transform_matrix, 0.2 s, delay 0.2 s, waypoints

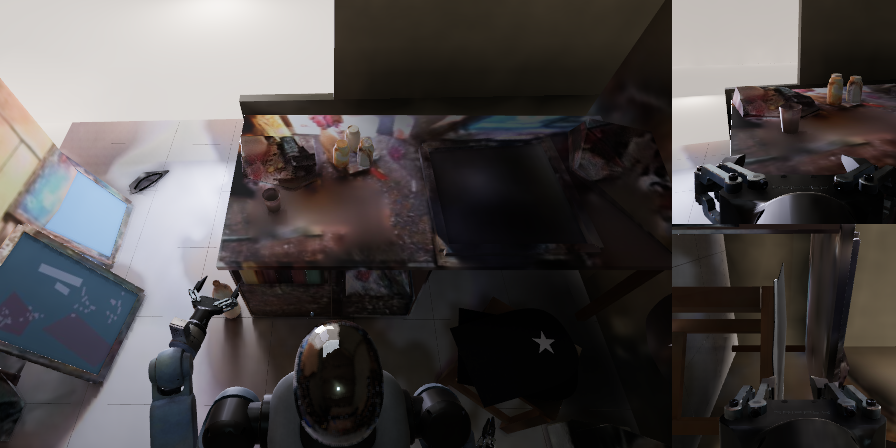R 45 -508 434, 91 -42 -1, 1 0 100, 37. L 415 329 772, 93 -25 -26, -26 -97 0, 103. Camera -103 10 1832, 56 -2 -83, -3 -100 1
right matrix: 0.418 0.009 0.908 0.045 0.908 -0.001 -0.418 -0.508 -0.003 1.000 -0.009 0.434; gripper: 0.037
left matrix: 0.246 -0.262 0.933 0.415 -0.071 -0.965 -0.252 0.329 0.967 -0.004 -0.256 0.772; gripper: 0.103

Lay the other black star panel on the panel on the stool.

right matrix: 0.410 0.009 0.912 0.036 0.912 0.001 -0.410 -0.506 -0.004 1.000 -0.007 0.463
